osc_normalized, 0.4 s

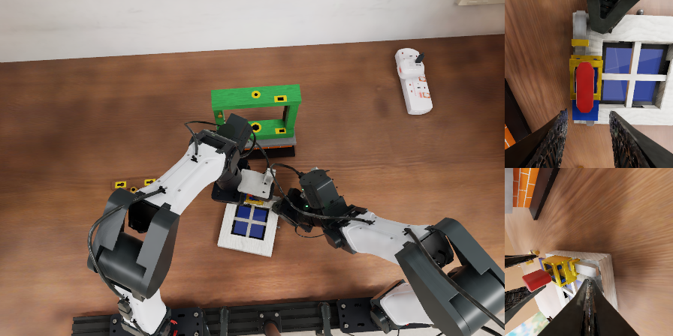R 258 -36 34, 35 58 -74, -36 -65 -68, 0. L 292 56 57, -6 -18 -98, -97 25 1, 44. Camera 27 34 909, 36 -2 -93, -6 -100 -1

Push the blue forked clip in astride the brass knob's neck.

[0.000, 0.000, 0.000, 0.000, 0.000, 0.005, 1.00, -0.004, 0.002, -0.004, 0.002, 0.008, -0.002, 0.03]
